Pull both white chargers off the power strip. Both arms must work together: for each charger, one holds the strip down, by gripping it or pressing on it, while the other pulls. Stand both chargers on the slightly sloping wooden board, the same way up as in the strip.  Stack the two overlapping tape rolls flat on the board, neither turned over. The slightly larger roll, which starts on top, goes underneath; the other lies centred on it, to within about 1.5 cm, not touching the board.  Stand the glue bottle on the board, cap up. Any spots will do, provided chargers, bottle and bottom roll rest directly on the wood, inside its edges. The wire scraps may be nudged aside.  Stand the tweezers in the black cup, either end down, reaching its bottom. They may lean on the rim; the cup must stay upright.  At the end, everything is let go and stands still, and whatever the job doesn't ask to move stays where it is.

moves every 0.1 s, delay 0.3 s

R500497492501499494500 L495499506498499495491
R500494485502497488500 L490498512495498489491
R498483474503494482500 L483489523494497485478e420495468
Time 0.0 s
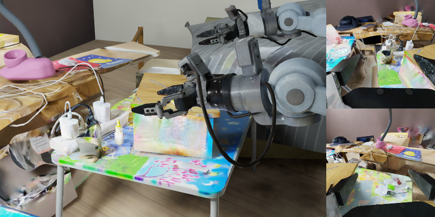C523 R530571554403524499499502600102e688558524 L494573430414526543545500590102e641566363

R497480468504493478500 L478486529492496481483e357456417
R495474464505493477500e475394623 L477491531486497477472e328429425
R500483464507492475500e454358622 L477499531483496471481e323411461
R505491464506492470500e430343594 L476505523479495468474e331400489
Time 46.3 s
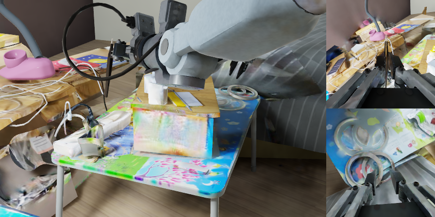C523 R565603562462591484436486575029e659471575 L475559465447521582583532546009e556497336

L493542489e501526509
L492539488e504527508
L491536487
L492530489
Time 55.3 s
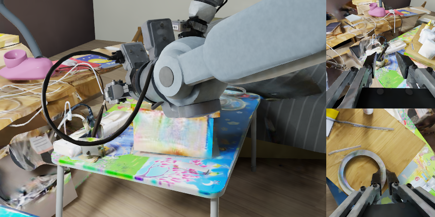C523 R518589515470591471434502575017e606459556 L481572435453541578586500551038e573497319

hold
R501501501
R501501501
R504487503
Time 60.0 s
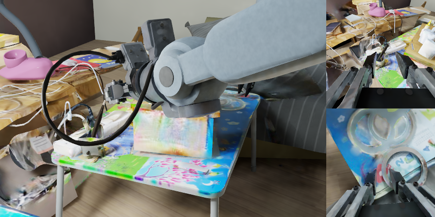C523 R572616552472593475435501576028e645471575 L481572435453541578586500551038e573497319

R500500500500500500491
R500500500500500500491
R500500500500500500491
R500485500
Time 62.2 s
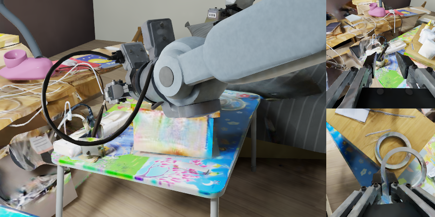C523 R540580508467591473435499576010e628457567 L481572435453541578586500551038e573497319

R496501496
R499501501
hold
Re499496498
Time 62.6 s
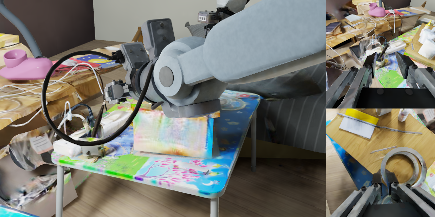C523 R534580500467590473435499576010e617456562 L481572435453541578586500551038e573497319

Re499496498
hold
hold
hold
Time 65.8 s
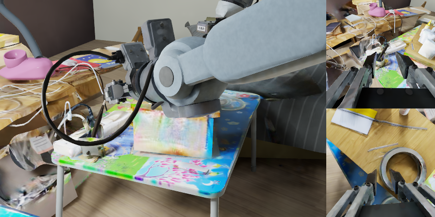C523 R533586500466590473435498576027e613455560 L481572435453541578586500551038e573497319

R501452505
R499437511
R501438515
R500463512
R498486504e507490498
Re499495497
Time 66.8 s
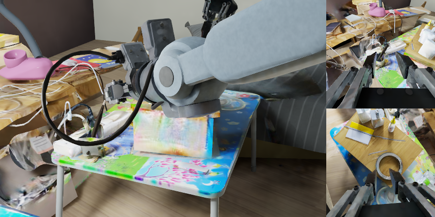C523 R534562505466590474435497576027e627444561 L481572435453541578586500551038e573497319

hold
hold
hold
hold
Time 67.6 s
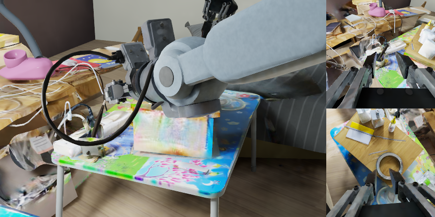C523 R535562505466590474435498576027e627444561 L481572435453541578586500551038e573497319

hold
hold
hold
hold
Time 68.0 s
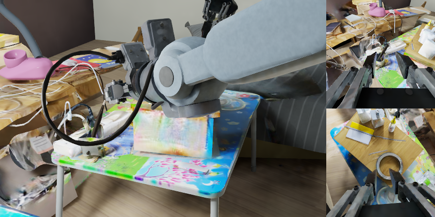C523 R535562505466590474435498576027e627444561 L481572435453541578586500551038e573497319

done
